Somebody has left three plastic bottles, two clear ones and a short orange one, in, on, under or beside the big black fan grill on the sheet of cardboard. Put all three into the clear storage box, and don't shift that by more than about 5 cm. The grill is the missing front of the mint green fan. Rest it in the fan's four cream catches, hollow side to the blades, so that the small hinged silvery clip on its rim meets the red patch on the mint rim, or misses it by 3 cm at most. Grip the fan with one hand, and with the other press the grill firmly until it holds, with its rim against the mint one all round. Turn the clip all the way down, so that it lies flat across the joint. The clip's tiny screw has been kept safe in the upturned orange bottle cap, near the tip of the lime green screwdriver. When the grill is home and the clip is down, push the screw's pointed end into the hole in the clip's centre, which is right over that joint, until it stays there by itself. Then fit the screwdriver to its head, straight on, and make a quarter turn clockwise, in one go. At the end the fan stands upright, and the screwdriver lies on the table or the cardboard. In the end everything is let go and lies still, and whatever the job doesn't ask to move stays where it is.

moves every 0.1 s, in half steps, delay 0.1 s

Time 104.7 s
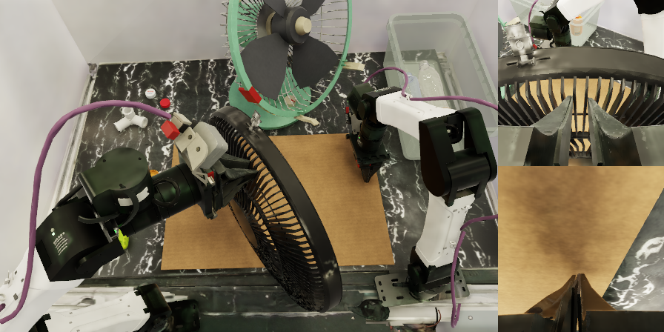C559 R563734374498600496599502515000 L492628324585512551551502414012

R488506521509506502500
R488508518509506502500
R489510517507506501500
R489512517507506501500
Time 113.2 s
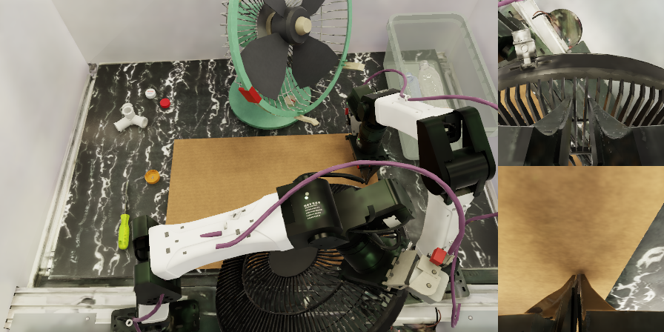C559 R563736375498600497599502515000 L543671285557572460442500418012

R490514512504506501500 L479620478523530532490
R490512512504506501500 L474618487524532530490
R490512512504506501500 L474612491524534527490
R490512512504506501500 L467604496525536523490
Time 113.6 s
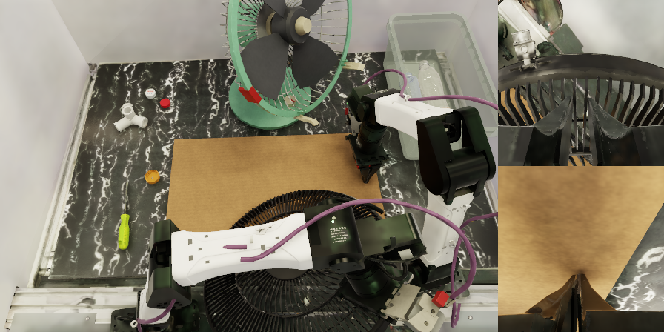C559 R563736375498600497599502515000 L541685281541582460432498427012

R490514512504506501500 L463600501525536520490
R490512512504506501500 L458596504525538517490
R490512512504506501500 L455590508526540516490
R490512512504506501500 L453582511524542512490
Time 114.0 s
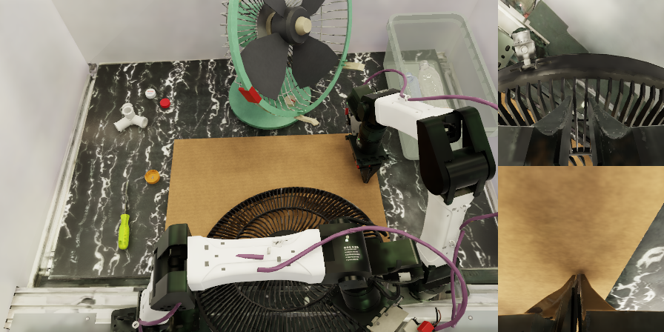C559 R563736375498600497599502515000 L535698280526589463422497437012

R490512512504506501500 L450574511522542510490
R490512512504506501500 L449564512521544506490
R490514512504506501500 L449550512517542501490
R490512512504506501500 L446536513515544497490
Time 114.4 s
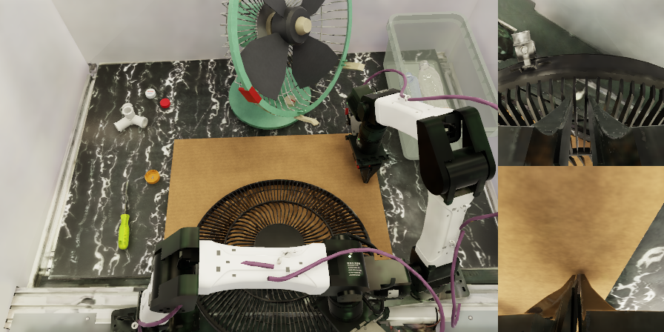C559 R563736375498600497599502515000 L526711281511594468413493451012

R490512512504506501500 L444526512513544493490
R490514512504506501500 L443522510511544493490
R490514512504506501500 L442524512512544494490
R490512512504506501500 L443524510511544496490
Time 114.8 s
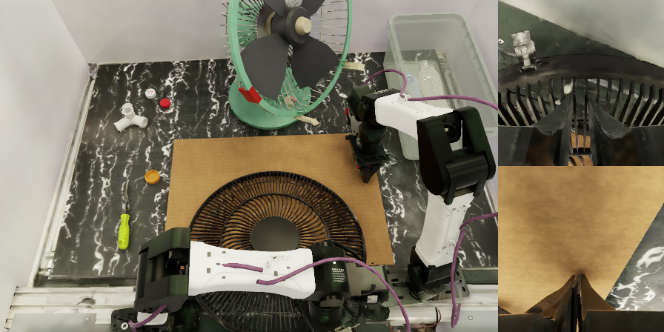C559 R563736375498600497599502515000 L517715283506595471407495465012

R490512512504506501500 L444524512511544496490
R490514512504506501500 L444520512509544495490
R490514512504506501500 L444518512508544496490
R490514512504506501500 L447516511507542495490
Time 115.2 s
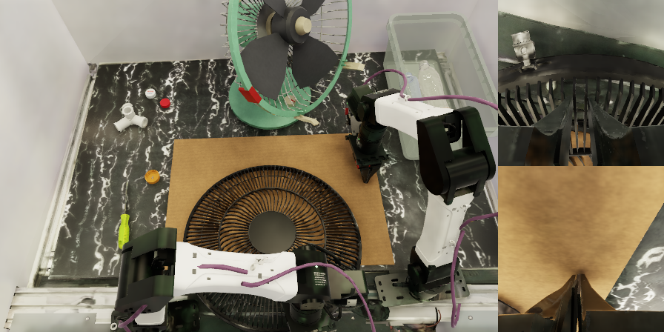C559 R563736375498600497599502515000 L508719285502596473402496480012

R490512512504506501500 L449516512505542497490
R490512512504506501500 L452516515505540497490
R490512512504506501500 L455516515505538497490
R490512512504506501500 L467512512505530497490
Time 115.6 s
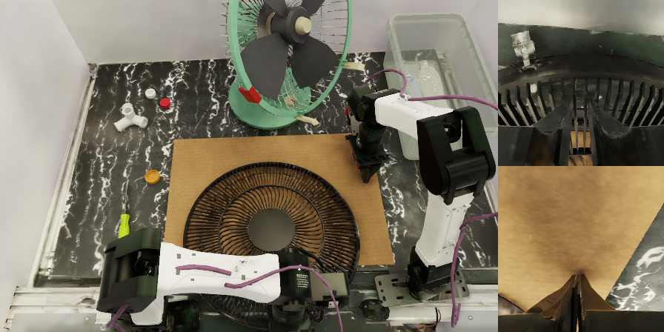C559 R563736375498600497599502515000 L502720286499597475400497495012

R490512512504506501500 L470512512504528498490
R490514512504506501500 L473512511504526498490
R490512512504506501500 L470514514504524498490
R490514512504506501500 L474510513503520500490
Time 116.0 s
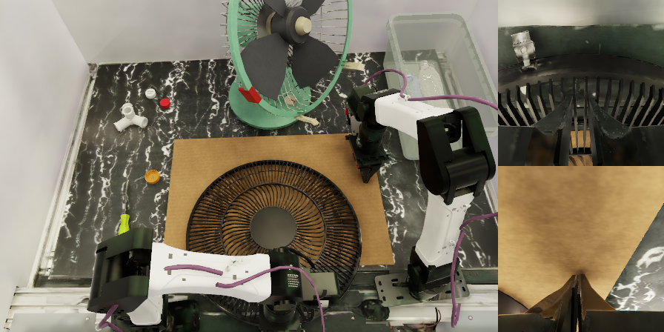C559 R563736375498600497599502515000 L499722287498597477400498503012

R490512512504506501500 L476510511503518500490
R490512512504506501500 L477510510503518500490
R490512512504506501500 L471512510504520501490
R490512512504506501500 L471512510503520500490
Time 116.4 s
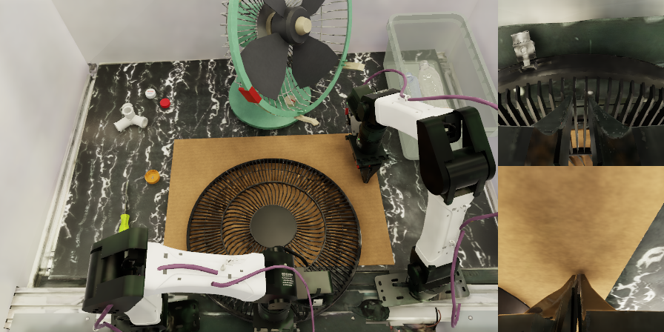C559 R563736375498600497599502515000 L496722288497597478400498507012

R490512512504506501500 L475510508503518500490
R490512512504506501500 L481508508502514501490
R490514512504506501500 L485508506502512501490
R490512512504506501500 L488506506502510501490
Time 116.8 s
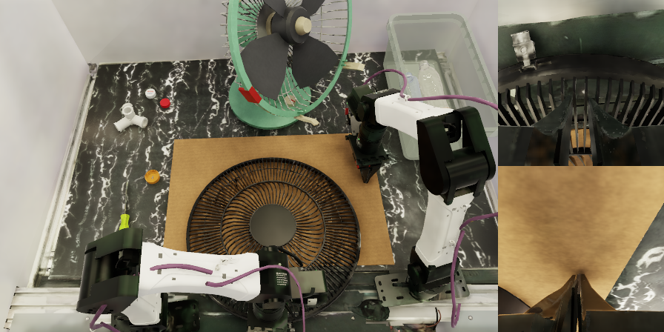C559 R563736375498600497599502515000 L495723289496598479401499511012

R490512512504506501500 L489506504502510501490
R490512512504506501500 L487506503502510501490
R490512512504506501500 L489506504500508500490
R490514512504506501500 L490504502500506500490
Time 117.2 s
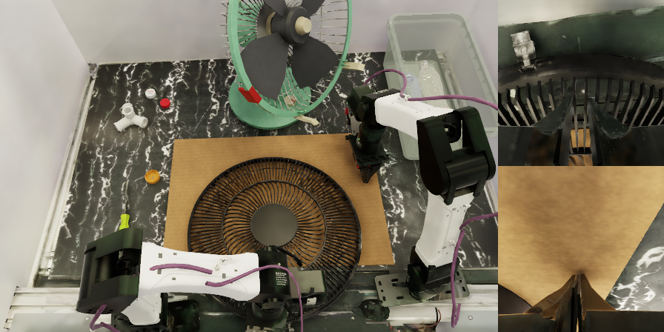C559 R563736375498600497599502515000 L494723289496598479401499514012

R490512512504506501500 L494502501
R490512512504506501500
R490512512504506501500
R490512512504506501500
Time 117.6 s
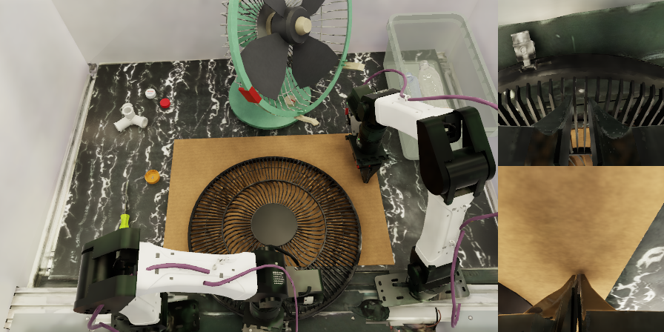C559 R563735375498600497599502515000 L493723290496598480401499515012

R490512512504506501500
R489484514504506501500 L500504497499498502490
R489456514506506502500 L500506497499494502490
R487428516506502502515 L500508497499492502490
R485400519509498502515 L500510497499490502490
R484400526513498503514 L500510497499490502490
R480402525516482505500 L500508497499490502490
R476410520515468504500 L500506497499490502490
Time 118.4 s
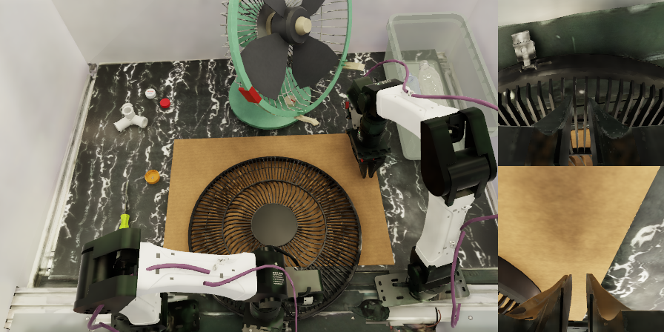C559 R562727375499600496599502517014 L494724290496598480401499515012

R474412520515454504500 L500504497499490502490
R468414523516448505500 L498504496497490503490
R471414523517444504500 L497504497497492503490
R472414521517444504500 L497504497497492503490
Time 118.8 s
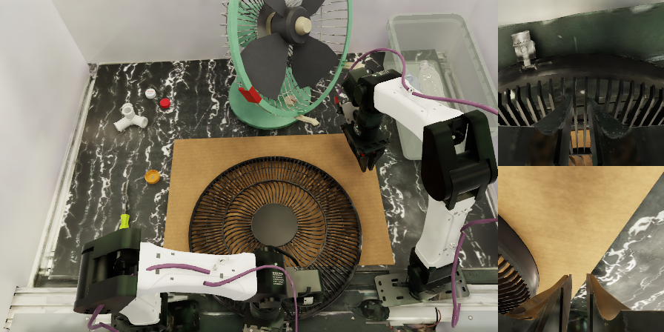C559 R560720376499600497592502539014 L494724290497598480401500515012

R472416521519442505500 L497504497497492503490
R471418520518442507500 L495504496497494503490
R469424519518442507500 L494504498499496504490
R468426518516442505500 L493504497
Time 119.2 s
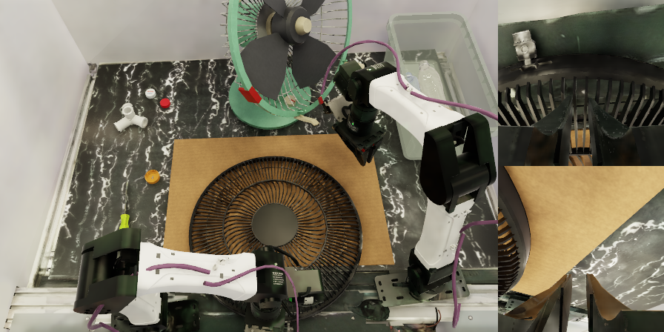C559 R557714378499600499577502563014 L494724290498598480401500513012

R465434515517442504500 L494504498
R463436514517442504500 L495502496
R463442514517442504500 L497502497
R462446513517442504500 L497502497
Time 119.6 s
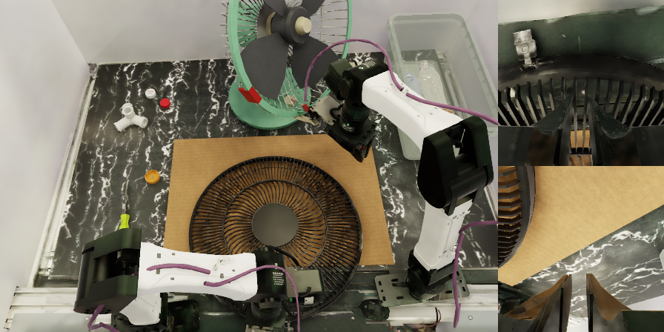C559 R554710378500600500556500583014 L494724290498598480401500512012

R460450511517442504500 L496502499
R458456507513440503500 L496502499
R456458510515442504500 L496502499
R456460510515442504500 L496502499
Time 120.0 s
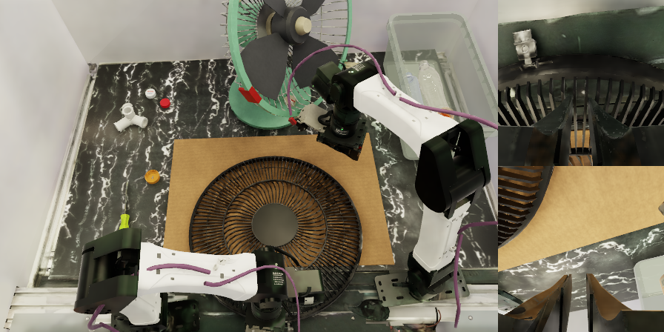C559 R549709378501600500530499595014 L494724290498598480401500512012

R454462512516442503500 L496502499
R452464512516442503500 L496502499
R452466512515444504500 L496502499
R452470512515444504500 L496502499
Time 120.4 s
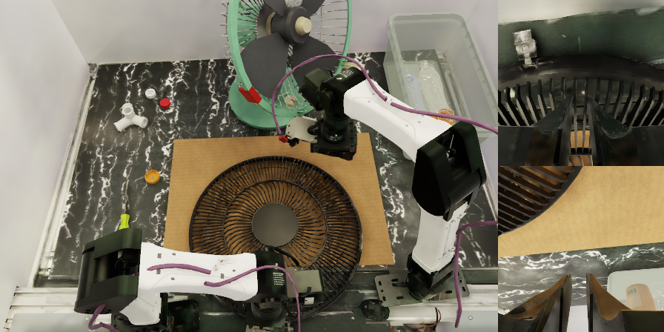C559 R544709377503600501501499600014 L494725290498598480401500511012

R450472514515444504500 L496502499
R449474512515442504500 L496502499
R447478511515442504500 L496500499
R448480510513442503500 L496502499
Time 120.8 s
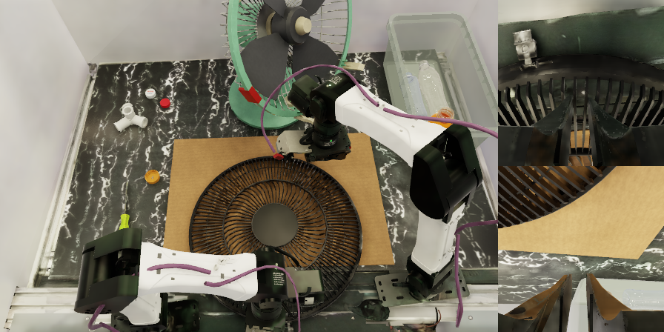C559 R539709377504600504473498596014 L494725290498598480401500511012

R450484508513444503500 L496502499
R450484508513444503500 L496502499
R450486508510444503500 L496502499
R450484508510442503500 L496500499
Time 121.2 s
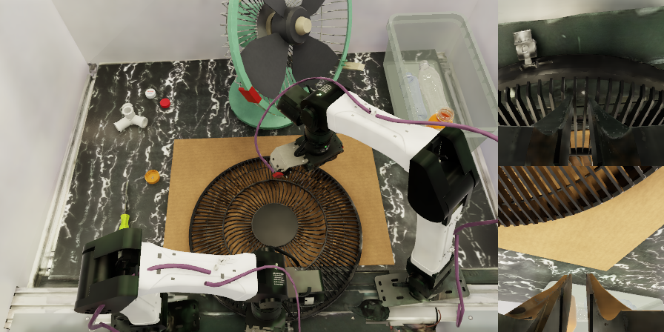C559 R534710377506600506447498585014 L494725290498598480401500511012

R447484508510442503500 L496500499
R448488507512442502500 L496502499
R448492507510444503500 L496502499
R449496505510444503500 L496500499
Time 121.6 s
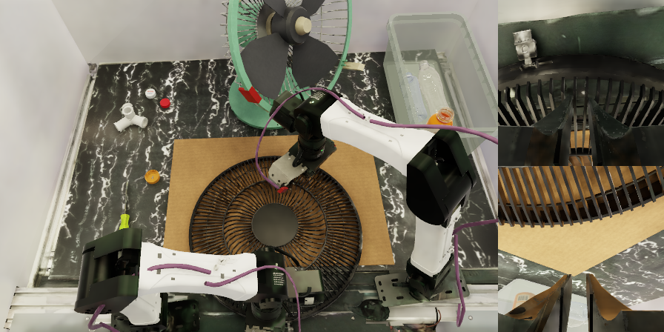C559 R528711377506599509426499567014 L494725290498598480401500511012

R458504507509460505500 L496500499
R467508509508474506500 L496500499
R472508509509488508500 L496500499
R477506510508494509500 L496500499
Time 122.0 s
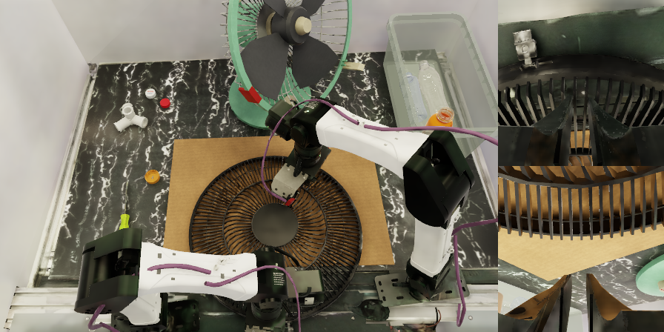C559 R526715377506599510415500553014 L494725290498598480401500511012

R478506508508498509500
R477504507508498509500 L496500499
R477504507508500509500 L496500499
R477504507507500508500
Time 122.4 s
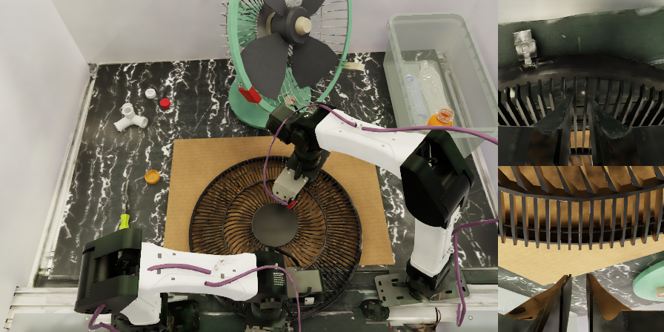C559 R526718377506599511414499552014 L494725290498598480401500511012

R477502507505500509500
R478496508505500509500
R481496505504500508500
R481494505505502507500 L496500499
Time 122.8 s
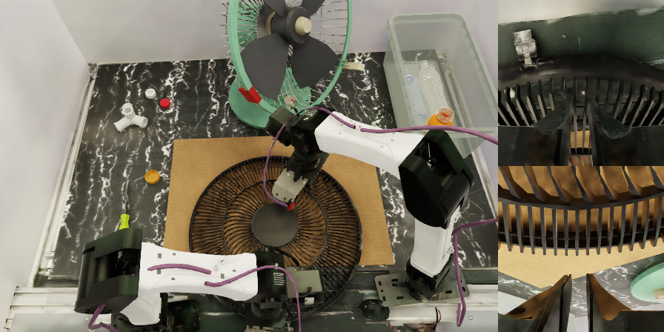C559 R525719377505599512414498551014 L494725290498598480401500511012

R482492503505502507500
R482492503505502507500
R485494503503502505500
R487494503503502505500
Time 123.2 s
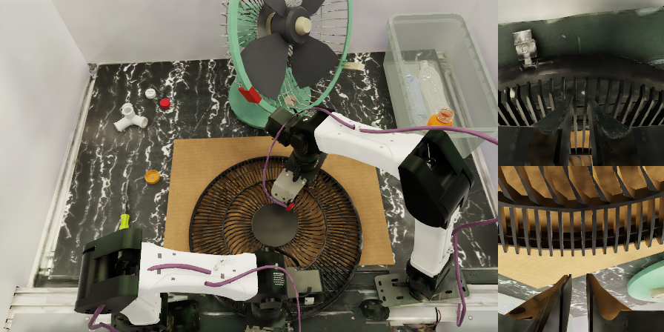C559 R524719377504599513414497550014 L494725290498598480401500511012

R493494502
R496494502
R499494502
R499494502 L496500499
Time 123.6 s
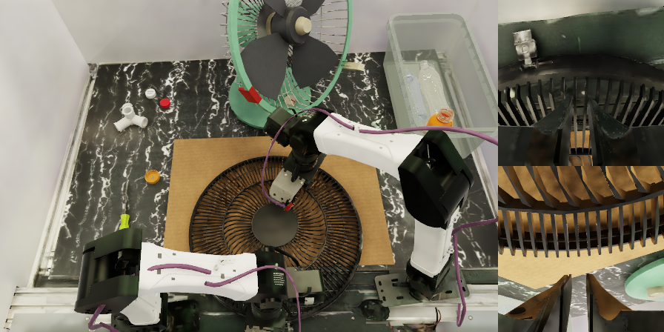C559 R523719378503599514414496551014 L494725290498598480401500511012

R499494502
R499494502
R499494502
R499494502
R499496502
R499496502
R499496502
R499496502
R499496502 L496500499
R499496502 L496500499
R499496502
R499496502
R499496502
R499496502
R498502499498500499500
R498508496497502497500
R498514493
R498514493
R499520494494502495500
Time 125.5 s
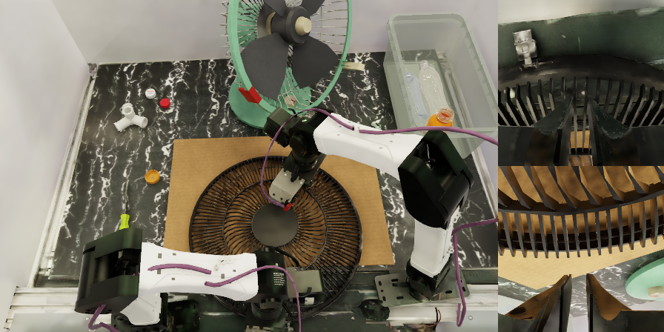C559 R523719377503599514414495551014 L494725290498598480401500511012

R504524495492502494500
R504524495492502494500
R504526495493502492500
R504526495493502492500
R503526497493502492500
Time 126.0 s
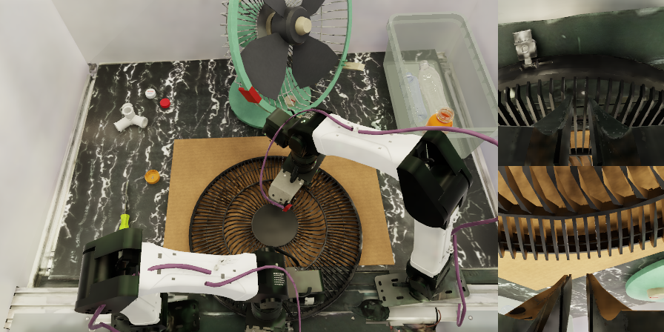C559 R523719377503599513414496551014 L494725290498598480401500511012

R503524497494502495500
R503522497494502495500
R503520497494502495500
R503520497495502493500
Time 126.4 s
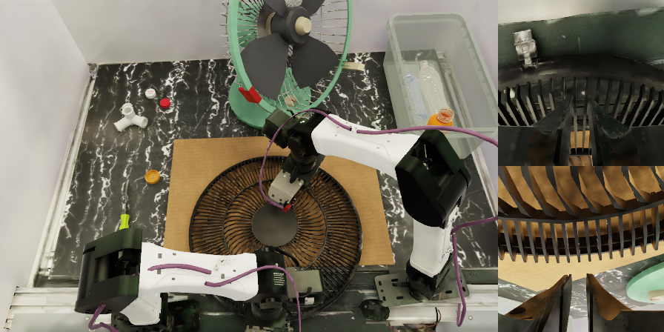C559 R523720377504599513414497552014 L494725290498598480401500511012

R503518497494500495500
R504512495
R504502495
R503498497
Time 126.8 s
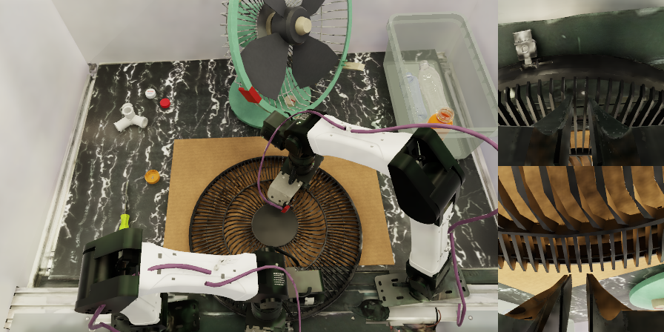C559 R523723377506599511415499552014 L494725290498598480401500511012

hold
hold
hold
R501498498502506501500
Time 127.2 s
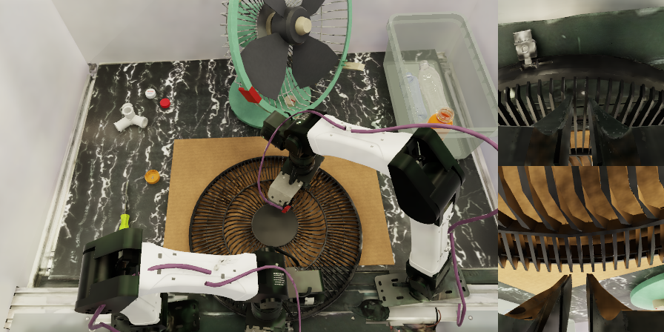C559 R523722377506599510415500552014 L494725290498598480401500511012

R503498497500512503500
R503500497500512503500
R501498498502510501500
R501502498
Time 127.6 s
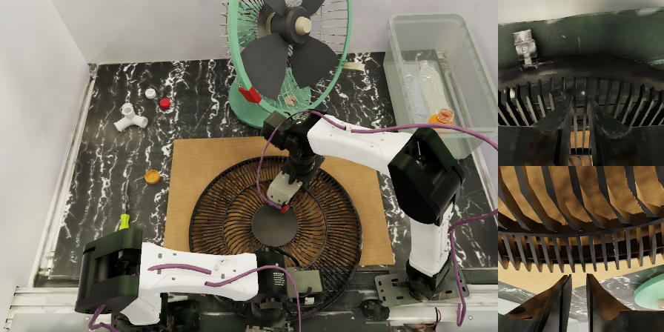C559 R524722376506599510416500555014 L494725290498598480401500511012

R501506498500504500500
R501510498498502499500
R501516498497502497500
R503518497
